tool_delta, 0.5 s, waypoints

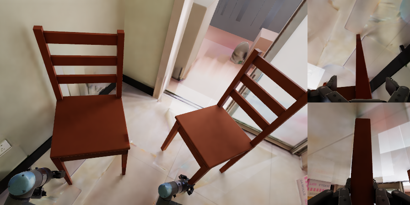R 480 1281 444, 76 53 37, -45 3 89, 35. L -364 1038 372, 0 88 47, -100 2 -4, 88. Camera 1447, 12 74 67, 99 -16 0

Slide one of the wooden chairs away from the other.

R490485511496500499465 L500500500500500500501
